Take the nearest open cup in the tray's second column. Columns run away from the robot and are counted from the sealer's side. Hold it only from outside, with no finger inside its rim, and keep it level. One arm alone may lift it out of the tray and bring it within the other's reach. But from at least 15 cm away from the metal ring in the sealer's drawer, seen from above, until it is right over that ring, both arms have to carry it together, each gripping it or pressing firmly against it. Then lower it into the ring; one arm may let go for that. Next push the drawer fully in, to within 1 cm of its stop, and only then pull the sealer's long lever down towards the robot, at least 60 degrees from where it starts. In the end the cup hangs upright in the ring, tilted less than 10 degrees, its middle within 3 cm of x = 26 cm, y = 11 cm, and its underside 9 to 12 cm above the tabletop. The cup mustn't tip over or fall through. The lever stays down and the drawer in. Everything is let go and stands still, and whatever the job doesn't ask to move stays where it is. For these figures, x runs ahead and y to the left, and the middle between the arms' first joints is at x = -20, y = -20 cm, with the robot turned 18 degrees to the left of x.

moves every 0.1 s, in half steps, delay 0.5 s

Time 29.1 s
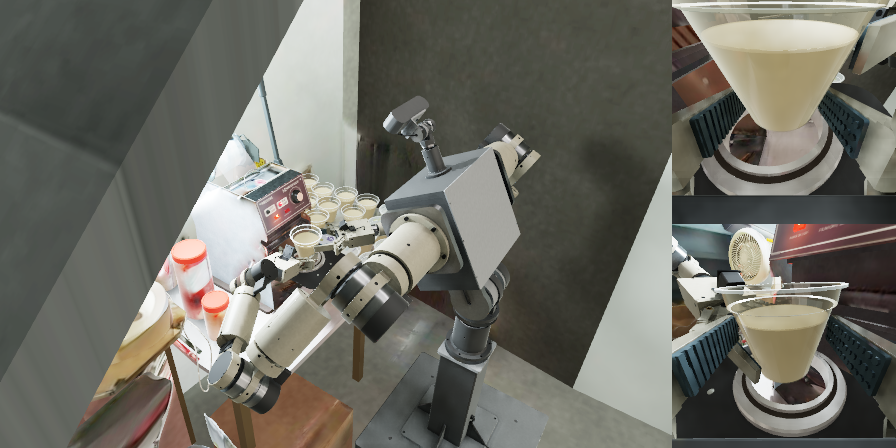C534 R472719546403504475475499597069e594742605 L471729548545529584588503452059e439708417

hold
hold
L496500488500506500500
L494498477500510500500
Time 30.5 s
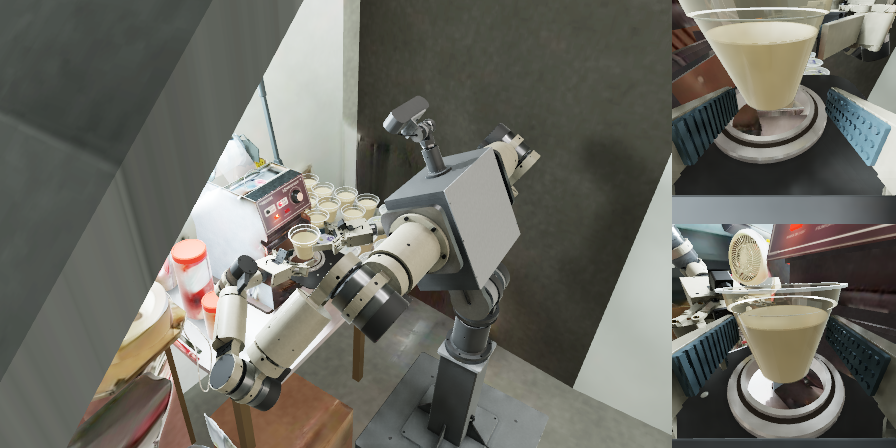C534 R471719547403503474474500597068e593742606 L468728541554530579582503443069e440708416

R497516500 L492502474500496500500
R497516500 L491502477
R497514500 L492504479499498498500
R497514500 L493504483502496499500e505482477
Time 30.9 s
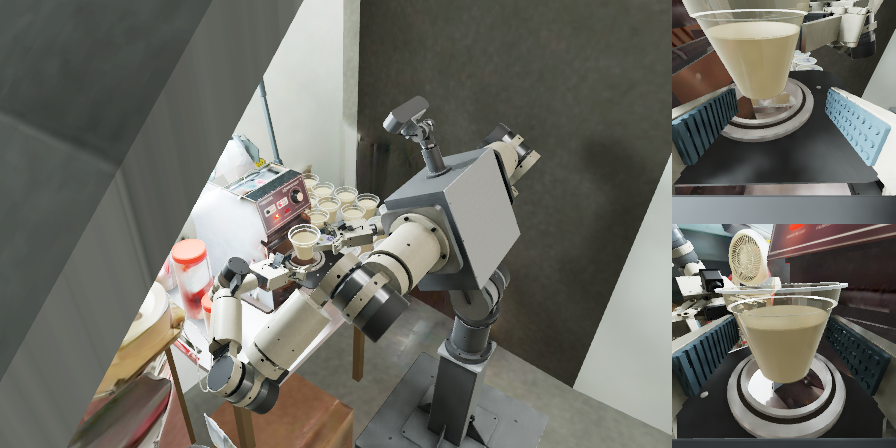C534 R471719547403503474474500597068e593742606 L467728536555529578581503442069e440706413

R497516500e497500507 L493504483503494498500e508484473
R499516498e496498508 L495506482503494498500
R499514498 L494506485503496498500
R497512500 L495506486503496498500
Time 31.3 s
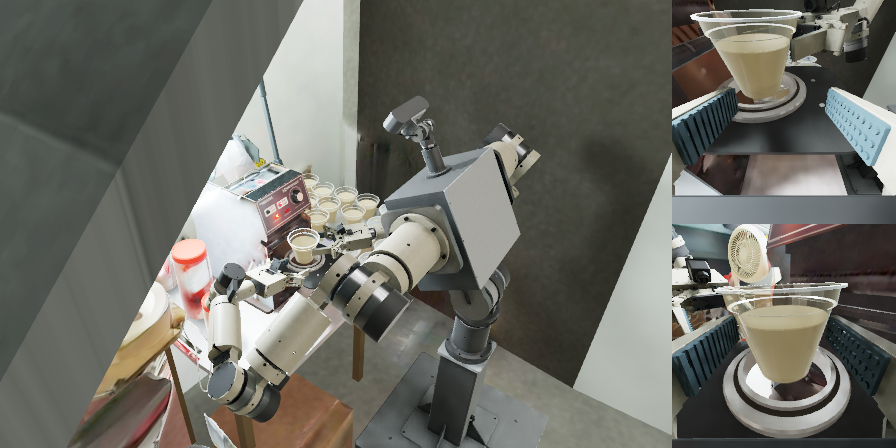C534 R470723547403503474474500597068e594742605 L465728530553529579583503444069e442703406

R498510501 L495504489503496498500
R500508500 L497504492503496498500
R500506500 L497502492e500486490
R500506500 L496504491502498499500e499484491
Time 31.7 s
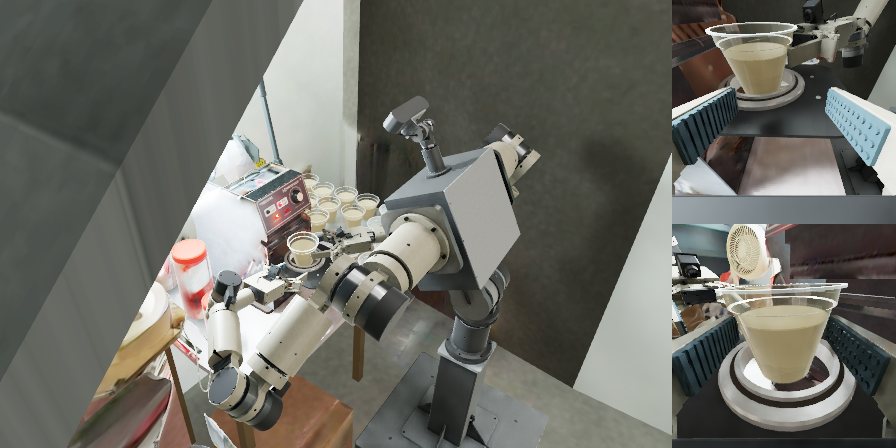C534 R469726546403503474474500597068e595742606 L464729527550526582585503447069e444702401

R500504500 L497504492502498499500
R500504500 L497502492502498499500
R500504500 L497502492502498499500
L498502494502498499500
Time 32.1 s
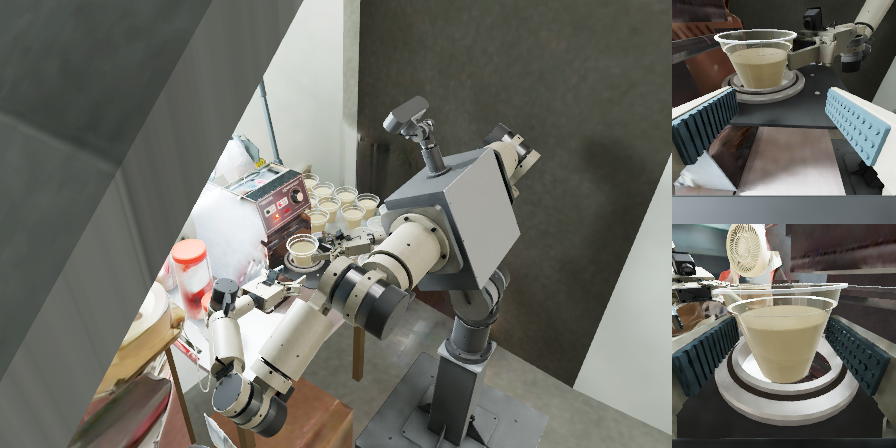C534 R469728546403503474474500597068e595743606 L463730524548523584586503450069e446702398

R500504500 L498502497502498499500
Re494498509 L498502497
Re493496510 L498502494502498499500e497486495
R500502500 L498502494e497484495
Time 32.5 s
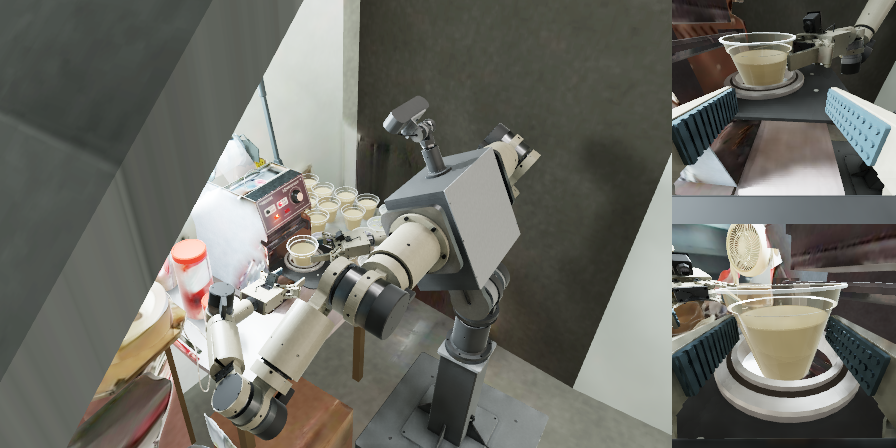C534 R469729546403503474474500597068e595743606 L462730523547522585587503451069e447700397

L499502496
R500502500 L498502497502498499500
R500502500 L498502497
R500504500 L499502496
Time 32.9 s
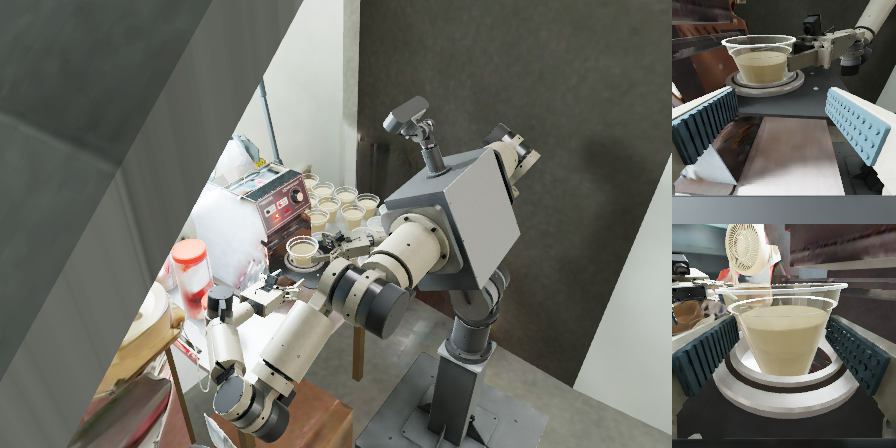C534 R469729546403503474474500597068e595742607 L462731522546520586588503452069e448701396

L499500496502498499500
L498502497
R500502500 L498502497e496486498
R500504500 L498500497502498499500e494484499
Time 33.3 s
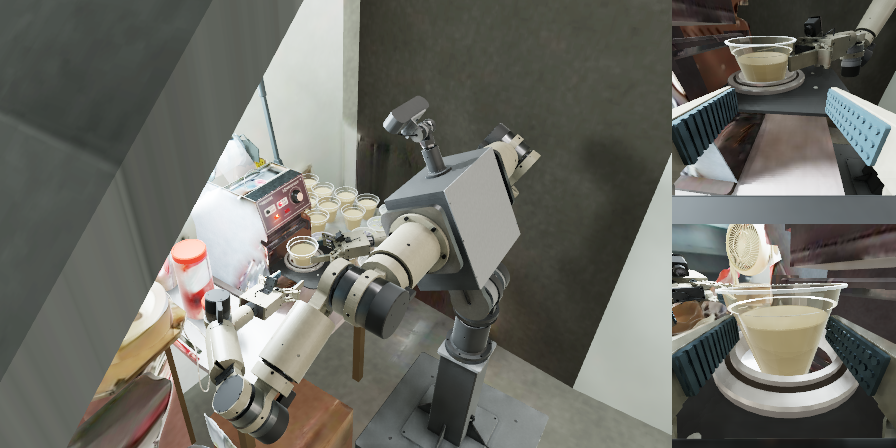C534 R469730546403503474474500597068e595742607 L461731521545519587588503453069e448699395

hold
hold
hold
hold
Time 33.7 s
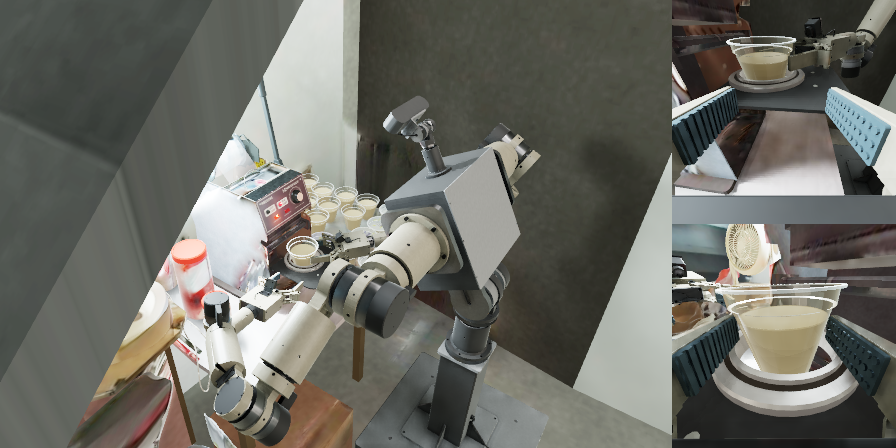C534 R469730547403503474474500597068e595742607 L461731520545518588589503454069e448699394

L501502502503500500500e503508500
L502502506507502500500e511534505
L501504509513502498500e524564510
L501508512519500499500e541590513
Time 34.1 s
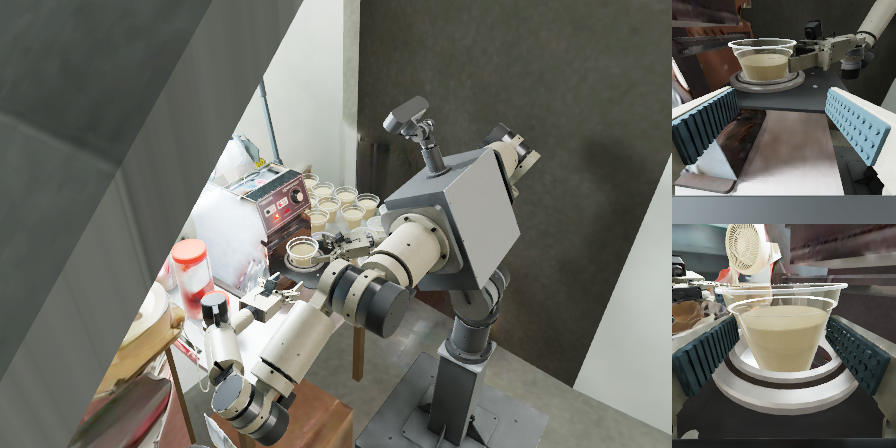C534 R469730547403503474474500597068e595742607 L461731520544517588589503455069e448698394

L499516508520498498500e557604518
L495528503520492493500e573610524
L494538499517488490500e588606528
L495548493514488488500e595594533
L499552491510486486500e596580535
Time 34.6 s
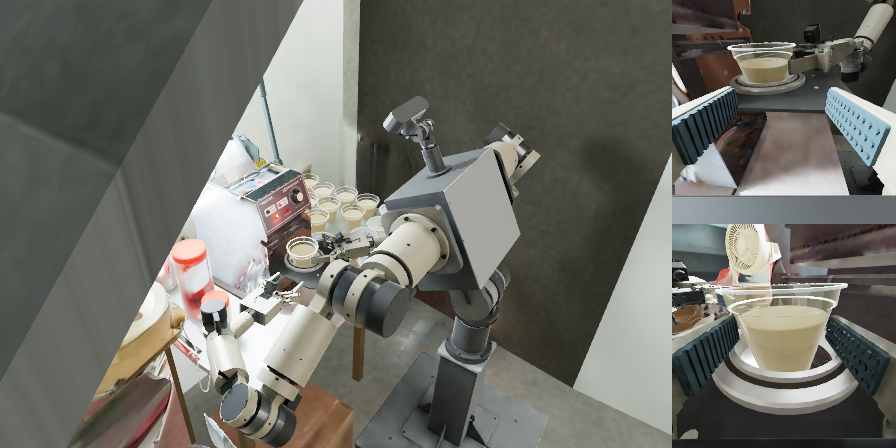C534 R469730547403503474474500597068e595742607 L461732521545511588589506454069e452708395

L505548489508486487500e590560530
L507542490505488489500e571540524
L505526494501492492500e545524515
L503508498e516508506
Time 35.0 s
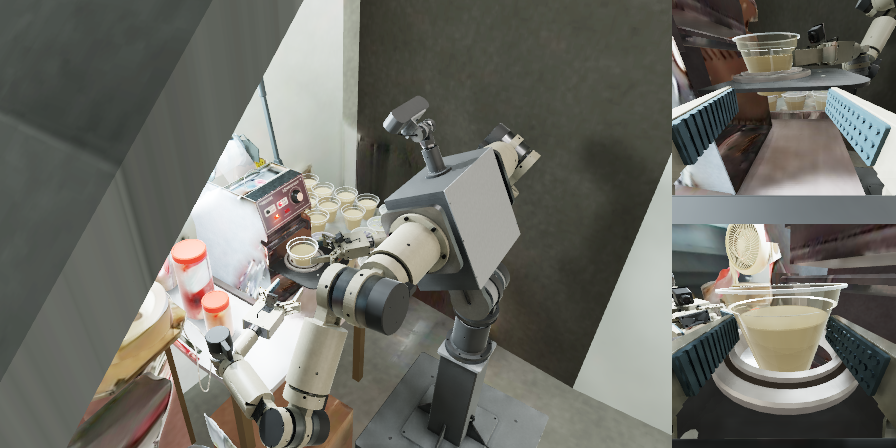C534 R469730547403503474474500597068e595742607 L460739521540497591591507460069e468729401

hold
hold
hold
hold
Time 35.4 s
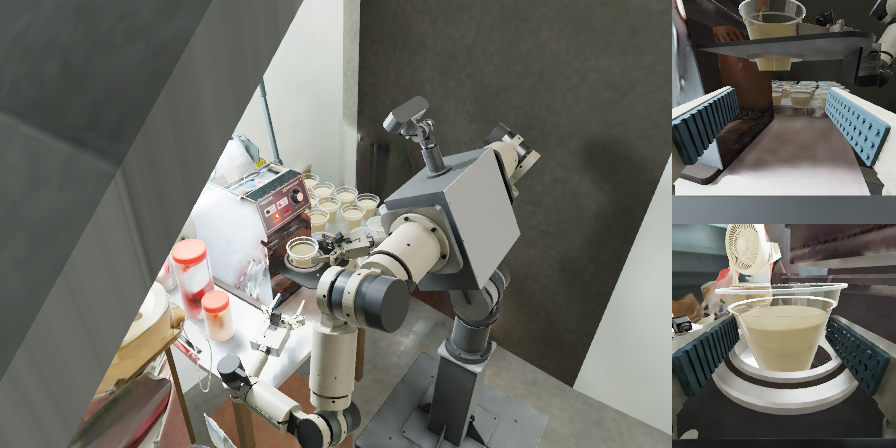C534 R469730547403503474474500597068e595742607 L461749519532490594595501468069e484741407

L504506534e495510523
L515510612503502498500e484528578
L536498665508506497500e474534616
L539484639507508500500e479520598
L519488558e490506541
L504496509
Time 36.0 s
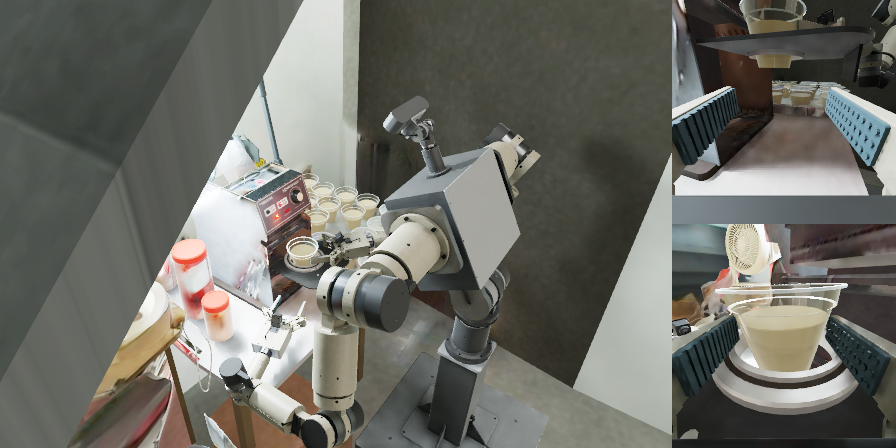C534 R469730547403503474474500597068e595742607 L461750520531490595595500469069e486743409

hold
hold
hold
L497484500504502499500
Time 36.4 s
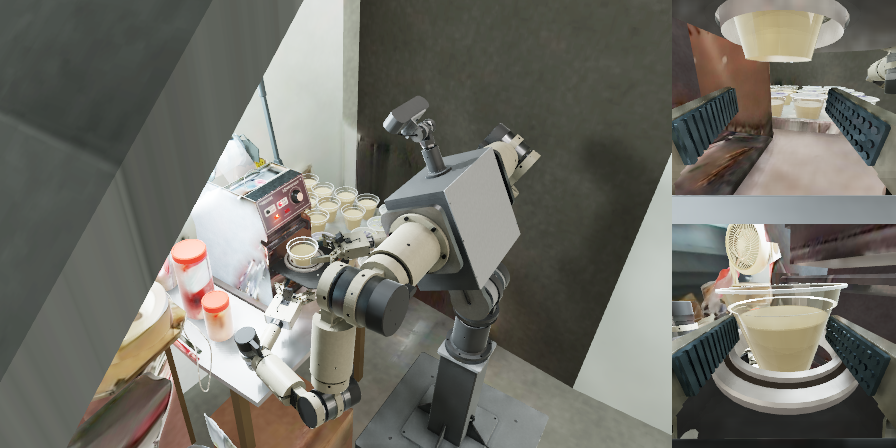C534 R469730547403503474474500597068e595742607 L467750547534486593594500466069e482748426

L496470501509504499500
L497472502508502497500
L498478501506500498500
L497488500504500499495
L498498501502500499495
L500500500500498500491
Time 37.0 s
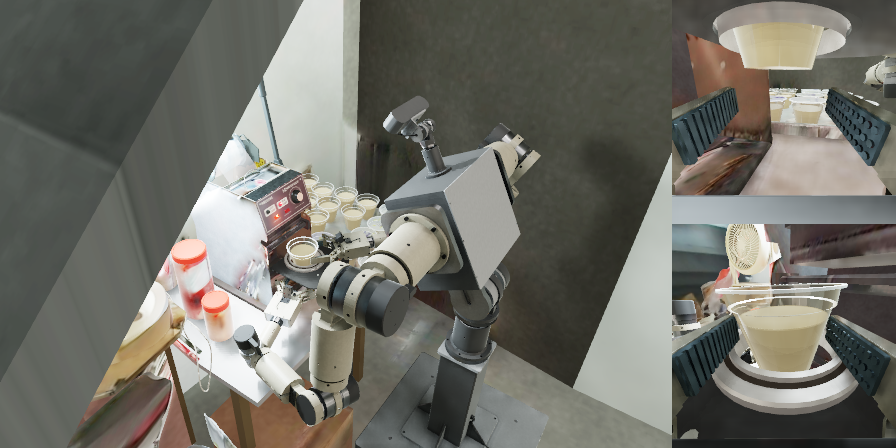C534 R469730547403503474474500597068e595742607 L467747547535484592593500464069e481748428

L500500500500500500491
L500500500500500500491
L500498500500500500491
L502500499500500500491
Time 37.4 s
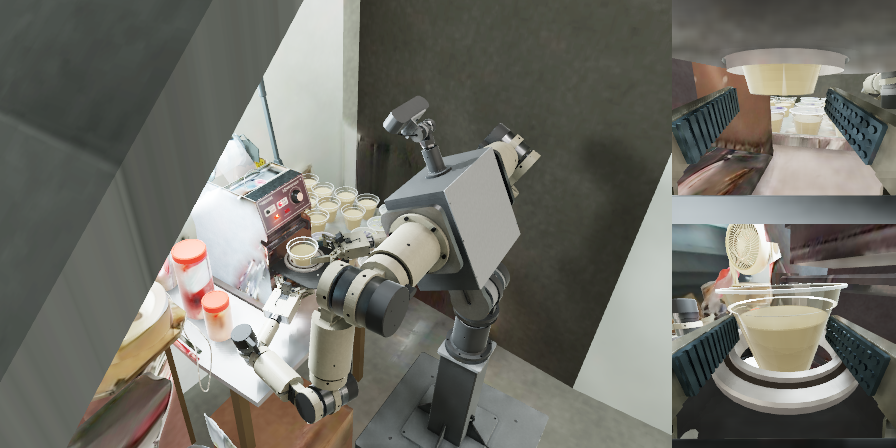C534 R469730547403503474474500597068e595742607 L467744547536479591593500464066e481748429

L500500500500500500491
L500500500500500500495
L500500500500500500495
L500500500500500500495
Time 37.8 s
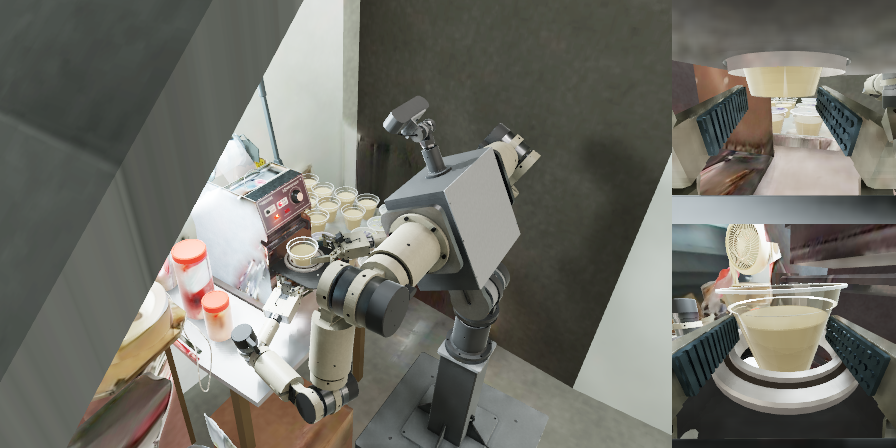C534 R469730547403503474474500597068e595742607 L467743547535479591593501464054e481748429

L500500500500500500505
hold
hold
R500500500500500500514
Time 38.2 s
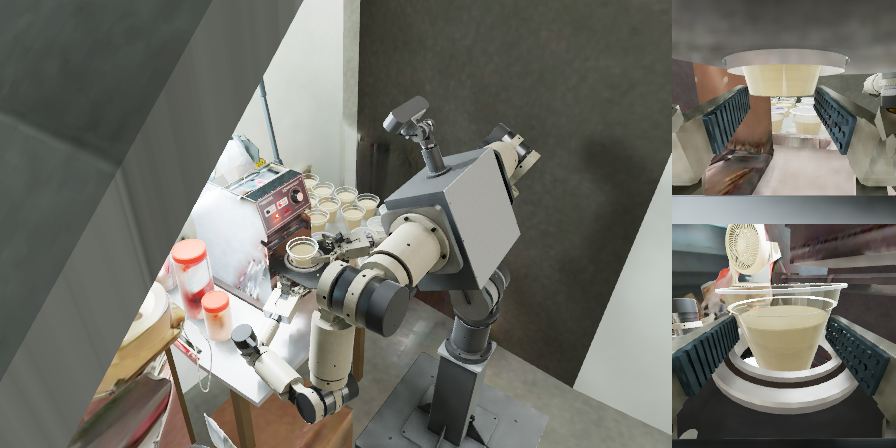C534 R469730547403503474474500597068e595742607 L467743547535479591593500464053e481748429

R500500500500500500508
R500500500500500500507
hold
hold
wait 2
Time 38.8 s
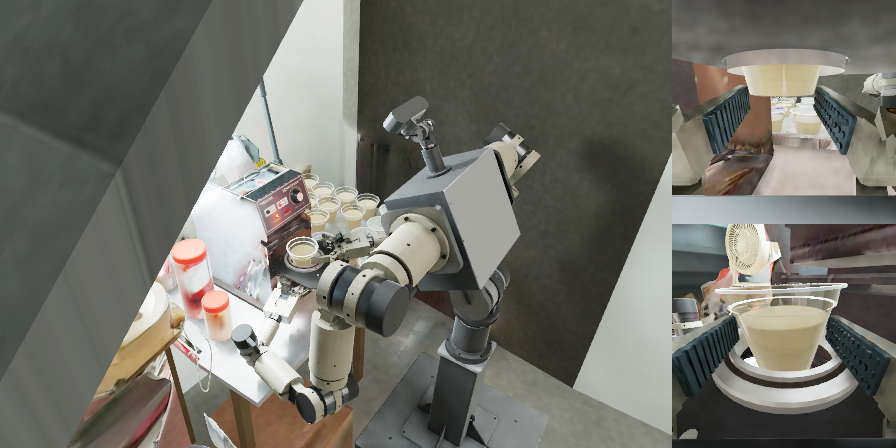C534 R469730547403503474474500597069e595742607 L467743547535479591593500464053e481748429

R511496502
R523494505
R520498503
R518496505 L500506500498500501500
R521492505 L501510502496500501500
R521494505 L503512500
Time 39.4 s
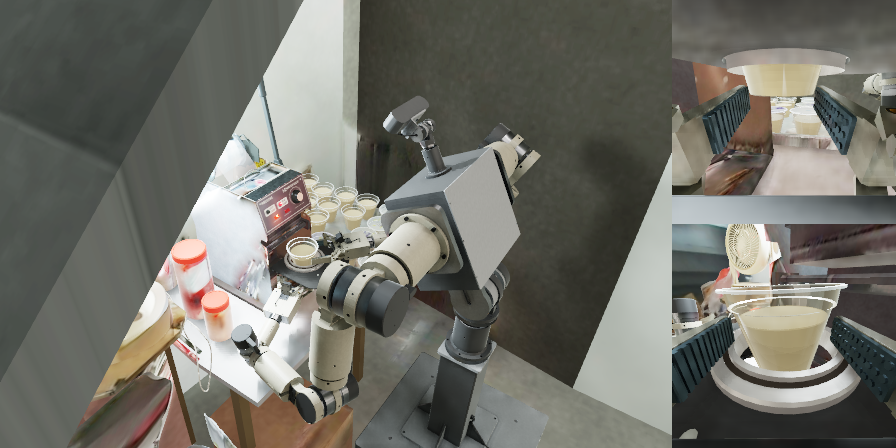C534 R469730547403503474474500597074e595743607 L467744547535479591593500464053e481748429

R518494505 L503510500498500501500
R515492504500500500460 L501510502
R512492504500500500460 L501508502498500501500
R511492502500500500460 L500508500
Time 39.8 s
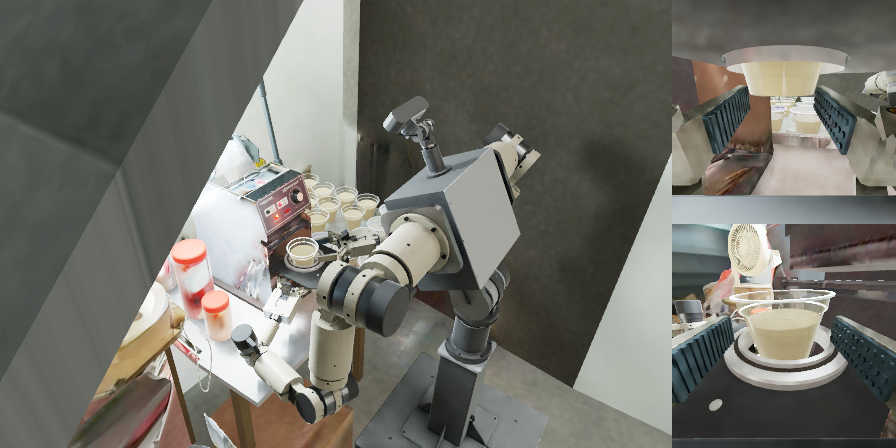C534 R474729548403503474474500597074e598744609 L467744547535480591593500464053e481748429

R510492503500500500460 L502508499
R508494501500500500466 L500506500497500500500
R508494501500500500478 L500506500
R506496501 L502504499
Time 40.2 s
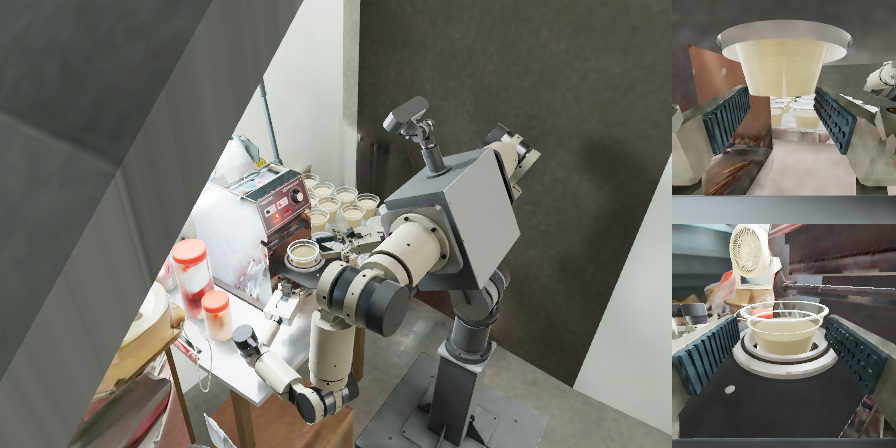C534 R478727549403503474474500597058e600745610 L467746548535482592593500464053e481748429

L501506502
L501508502
L500508500498500501500
L500506500
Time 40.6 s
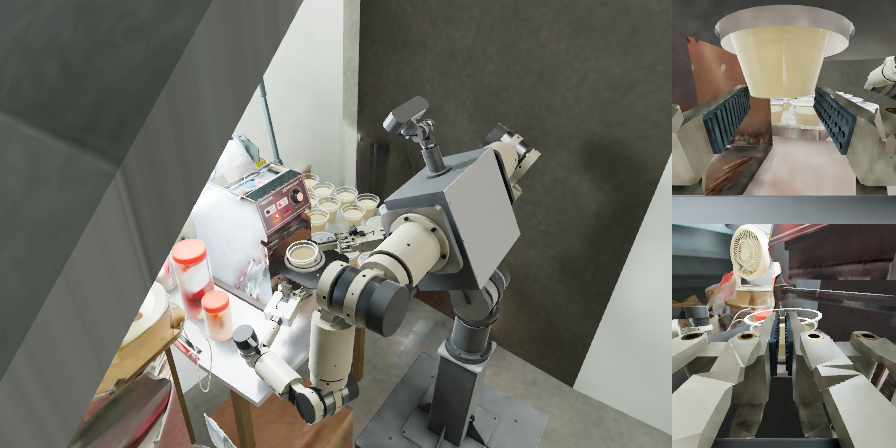C534 R480725549403503474474500597002e601745611 L467748548535483592593500464052e481748429

L500506500
L500506500
hold
L500504500
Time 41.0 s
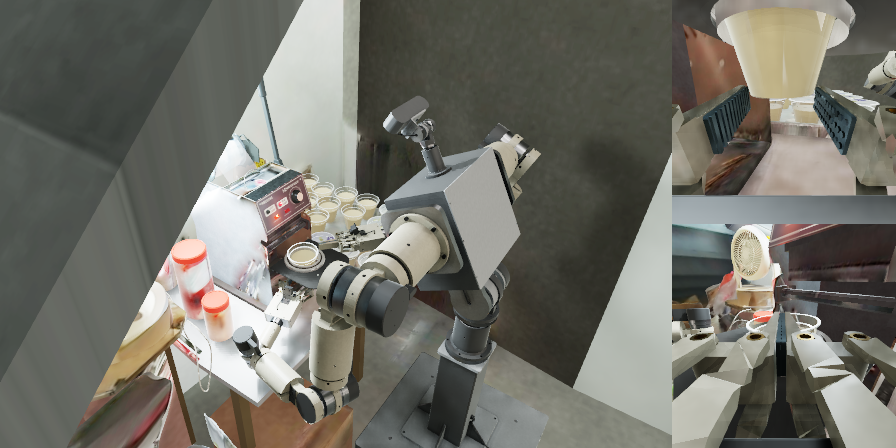C534 R480725549403503474474500597000e602746611 L468749548535484592593500464052e481748429

L500506500
L500504500
L500504500
L500504500
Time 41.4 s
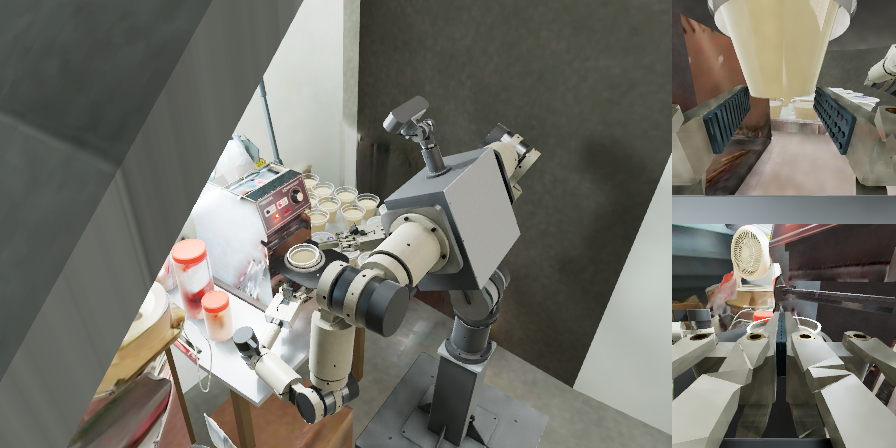C534 R480725549403503474474500597000e602746611 L468751548536484592593500464052e481748429

L498504501
L498504501
L500504500
L500504500
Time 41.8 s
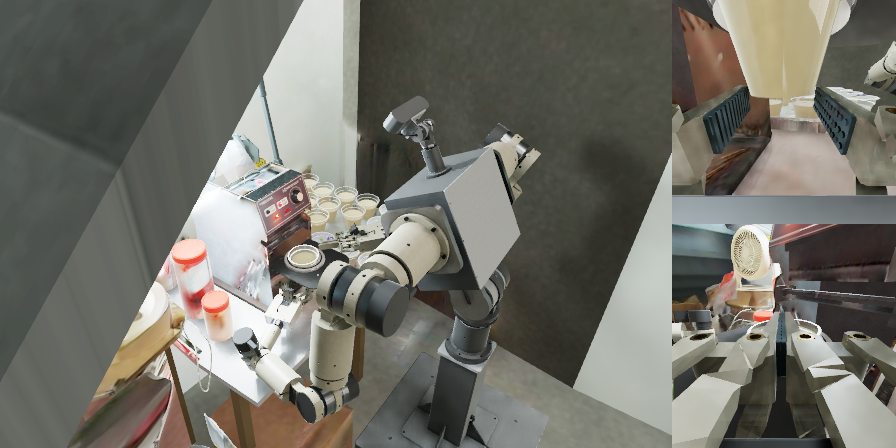C534 R480725549403503474474500597000e602746611 L468752548536484592593500464052e481748429

hold
L500502500498500501514
L500500500498500501514
L500500500500500500511
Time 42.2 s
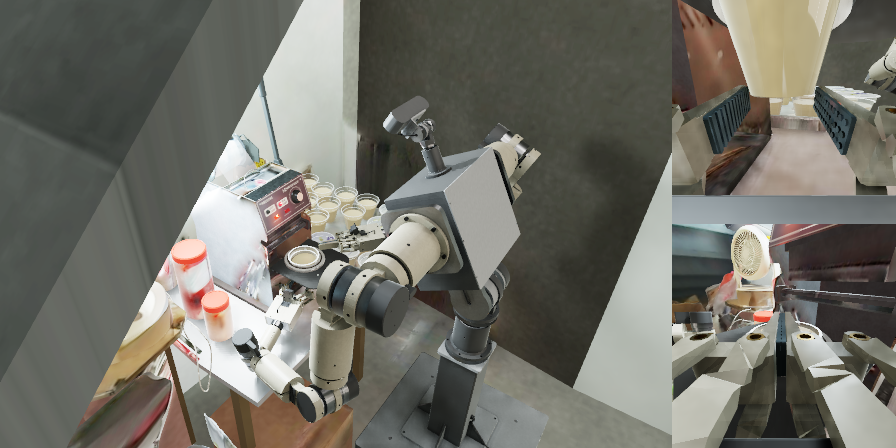C534 R480725549403503474474500597000e602746611 L468753548536484592593500464052e481748430

hold
hold
hold
hold
